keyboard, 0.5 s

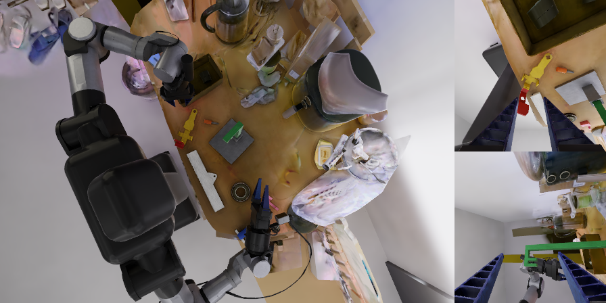R 133 1054 -49, 16 -20 97, -14 96 23, 88. L -176 1164 258, -5 97 -23, 99 8 13, 42. Camera 1347, 1 100 6, 100 -1 0

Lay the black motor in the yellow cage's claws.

L> f9 w57 q14 j3
